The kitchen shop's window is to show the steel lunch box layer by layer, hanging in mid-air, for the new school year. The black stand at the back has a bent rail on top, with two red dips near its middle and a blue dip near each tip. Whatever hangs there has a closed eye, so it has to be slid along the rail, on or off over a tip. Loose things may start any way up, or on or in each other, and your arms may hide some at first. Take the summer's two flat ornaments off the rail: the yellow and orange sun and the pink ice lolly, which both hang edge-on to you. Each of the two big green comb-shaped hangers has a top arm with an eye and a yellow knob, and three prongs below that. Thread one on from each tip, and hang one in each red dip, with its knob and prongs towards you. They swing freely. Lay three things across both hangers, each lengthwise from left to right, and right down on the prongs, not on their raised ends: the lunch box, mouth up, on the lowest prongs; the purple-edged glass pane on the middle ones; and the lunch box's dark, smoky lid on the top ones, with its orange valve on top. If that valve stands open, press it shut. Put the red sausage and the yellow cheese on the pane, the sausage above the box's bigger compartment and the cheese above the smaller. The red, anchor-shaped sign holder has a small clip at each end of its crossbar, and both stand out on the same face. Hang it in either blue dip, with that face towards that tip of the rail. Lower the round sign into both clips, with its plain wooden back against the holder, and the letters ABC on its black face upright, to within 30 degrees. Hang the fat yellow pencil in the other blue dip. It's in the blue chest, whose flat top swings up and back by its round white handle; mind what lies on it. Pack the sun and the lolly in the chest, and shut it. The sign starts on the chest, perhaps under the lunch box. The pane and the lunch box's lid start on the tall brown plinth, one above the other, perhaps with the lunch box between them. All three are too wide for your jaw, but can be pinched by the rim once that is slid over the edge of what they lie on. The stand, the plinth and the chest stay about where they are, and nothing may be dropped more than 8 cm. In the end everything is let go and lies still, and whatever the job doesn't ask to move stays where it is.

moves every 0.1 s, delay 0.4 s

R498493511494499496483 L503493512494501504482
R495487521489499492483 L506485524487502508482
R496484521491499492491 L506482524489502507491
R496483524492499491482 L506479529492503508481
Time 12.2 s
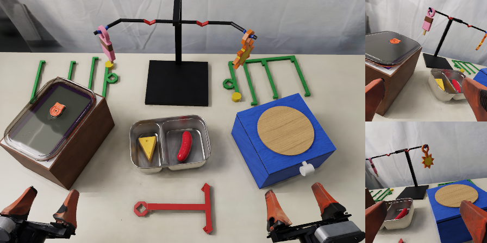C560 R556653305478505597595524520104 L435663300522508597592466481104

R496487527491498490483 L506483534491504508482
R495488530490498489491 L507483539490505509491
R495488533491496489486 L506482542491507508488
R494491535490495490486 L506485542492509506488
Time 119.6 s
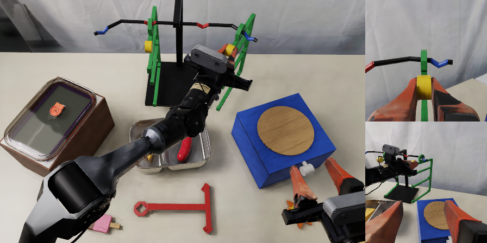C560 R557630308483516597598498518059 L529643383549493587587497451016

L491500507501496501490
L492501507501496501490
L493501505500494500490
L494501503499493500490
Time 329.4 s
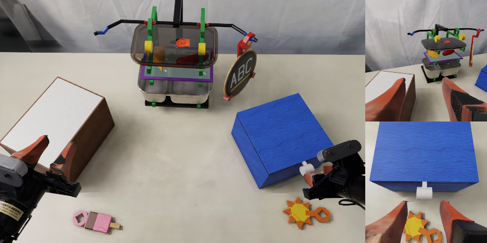C560 R580679320482582554594499533047 L442636315530512595595497470049

L489501488499497501500
L491502491499497501500
L491502492499497501500
L491501492499497502500
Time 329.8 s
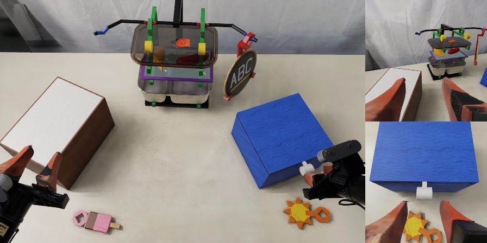C560 R580679320482582554594499533047 L437634309526512596597499474049

L491501492499497501500
L491501493499497501500
L493503495498497501500
L495504497
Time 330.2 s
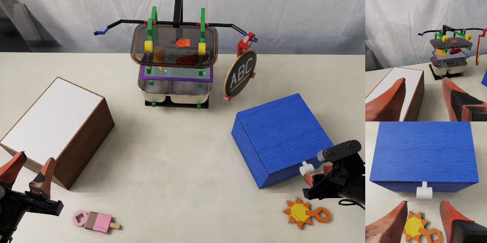C560 R580679320482582554594499533047 L435634306524511596597500476049

L496504498
L497504499
L497504499
L497504499
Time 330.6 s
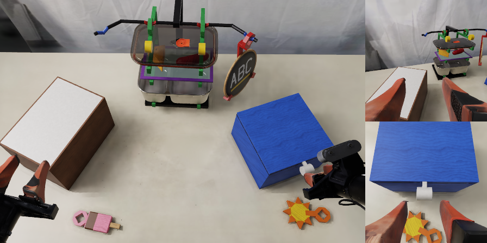C560 R580679320482582554594499533047 L433633304521511597598500478049

L497503499
L498502500
hold
hold
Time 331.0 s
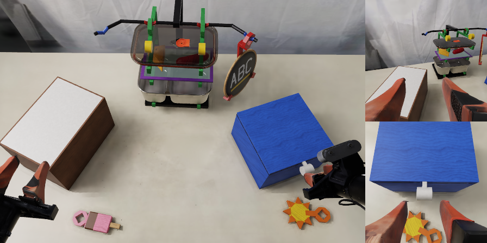C560 R580679320482582554594499533047 L433633304521512597598500479049

hold
hold
hold
R498509505
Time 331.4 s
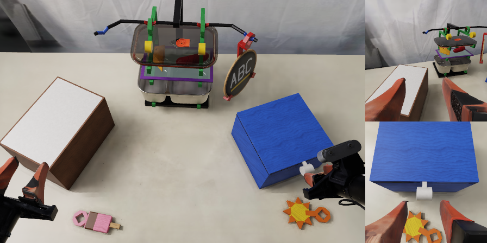C560 R580679320482582554594499533047 L433634304520513597598501479049

R496516509499499500500
R496515509
R497516509
R497515509
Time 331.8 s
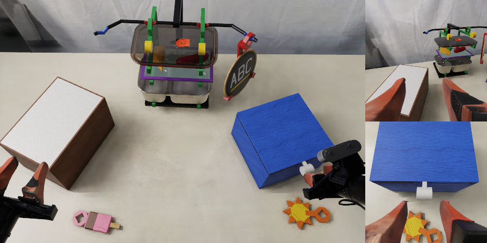C560 R580679320482582555594499533047 L433634304520512597598501480049

R498514508
R498513507
R498512506
R498511505
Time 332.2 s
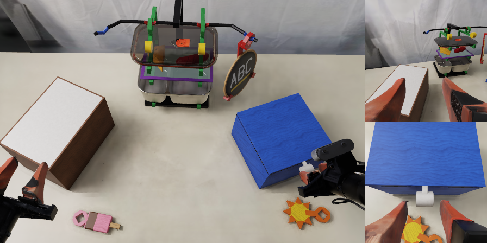C560 R578683323482582554594499534047 L432634304520512597598501480049

R498511505
R499510504
R499508502
R499505501
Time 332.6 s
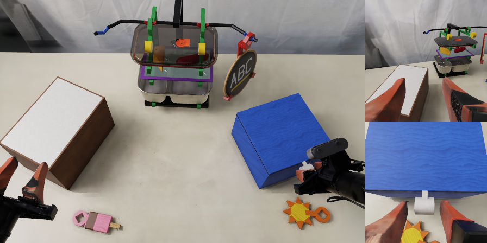C560 R578686325482582554594499534047 L432634304520512597598501480049

R500502500499500500472
R501500500500501500472
R501500500500501500484
R501501500500500500493
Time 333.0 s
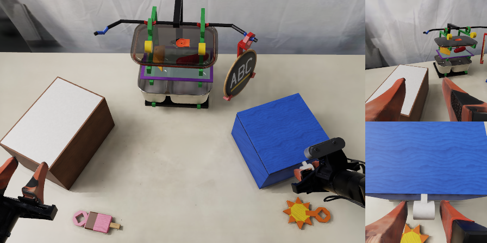C560 R577688326482582555594499533047 L432634304520512597598501480049

R501501500500500500493
R500500500500500500493
hold
hold
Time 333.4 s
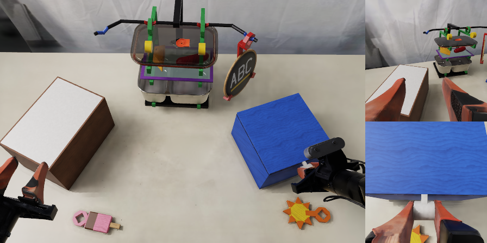C560 R577688326482582555594499533026 L432634304520512597598501480049

R500482501502500501490
R500464502504500501490
R500451505506500501490
R499447507506500501490
R496449511506499501490
R494450513505499501490
R493455517504499501490
R492459520503499502490
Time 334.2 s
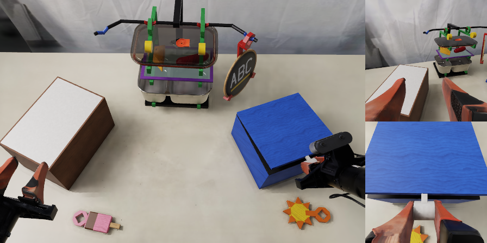C560 R577678327481579558594499533026 L432634304520512597598501480049

R491460523503499502490
R490462525503499502490
R491464530503500501490
R491464533504501500490
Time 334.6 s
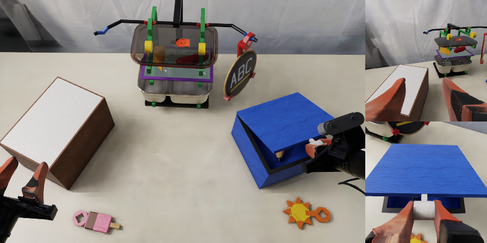C560 R575663333479575563594499533026 L432634304520512597598501480049

R490467536504501500490
R489469538504501501490
R489473540504501501490
R488476541504501500490
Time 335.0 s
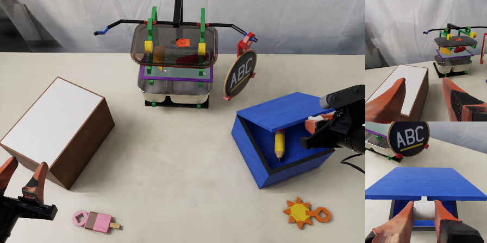C560 R571649343477571566594499533026 L432634304520512597598501480049

R492483530503501500490
R492486530503501500504
R490486535503501500490
R493488530503501500493
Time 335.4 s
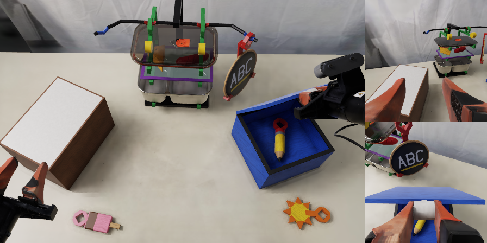C560 R567640355476568569594499533026 L432634304520512597598501480049

R491490532503501500493
R488492536503501500493
R492493531
R492496530
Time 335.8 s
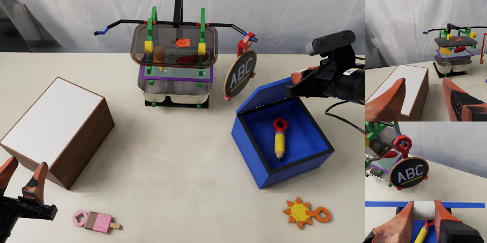C560 R564637363476567570594499533026 L432634304520512597598501480049

R492498529
R492498530502501500490
R495499522
R496500518
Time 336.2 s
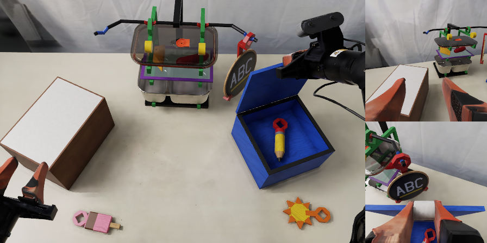C560 R560635372475566571594499533026 L432634304520512597598501480049

R496500516
R496500515
R497501513
R497501512
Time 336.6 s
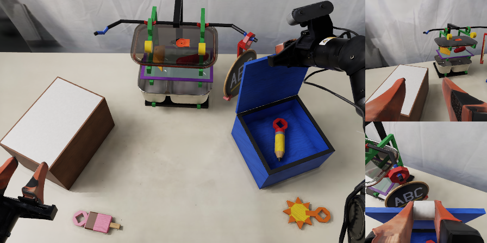C560 R557635380475565572594499533026 L432634304520512597598501480049

R497501512502501499490
R497501512
R498500510
R500500508
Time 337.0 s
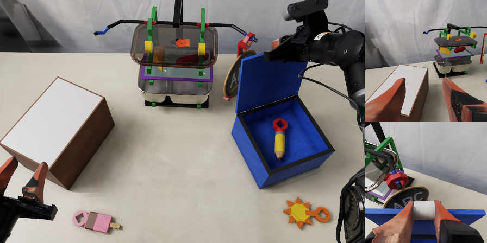C560 R556636383475565572594499533026 L432634304520512597598501480049

R501499506
R501499503501501500520
R502499500500501500520
R501499500500500500514
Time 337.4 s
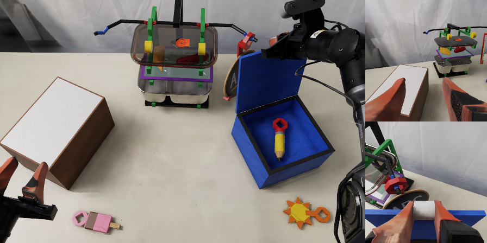C560 R555636386475564572594499533026 L432634304520512597598501480049

hold
hold
hold
hold
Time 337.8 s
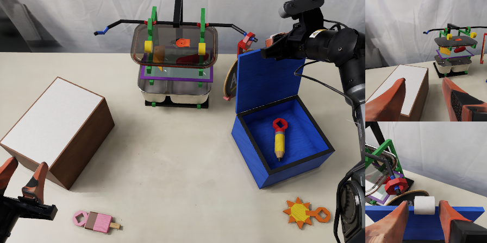C560 R555636386475564572594499533045 L432634304520512597598501480049

hold
R504494492
R507489484
R510485474498501499500
R512482468497502499500
R511501469493506499500
R510521472489510499500
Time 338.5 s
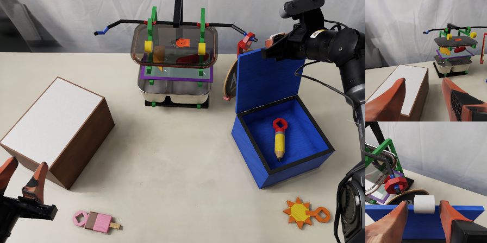C560 R555636385475565572594499533045 L432634304520512597598501480049

R507527480489509499500
R505532481488509498500
R504533480489509498500
R503529480490508499500
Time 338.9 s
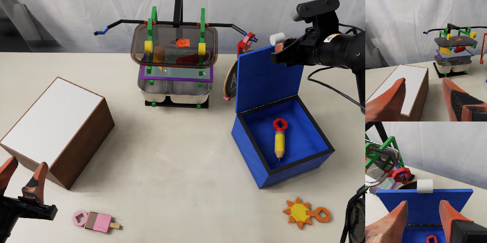C560 R559632376478568570596501530045 L432634304520512597598501480049

R505531480490509499500
R506532480490510498500
R505530481490509498500
R506531481490509498500
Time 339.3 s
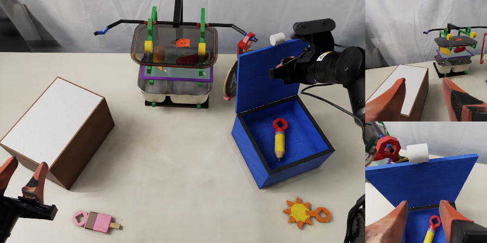C560 R561644369485578561598504519045 L432634304520512597598501480049

R505531480490509498500
R505531480490509498500
R506533479490509497500
R506533479490509497500
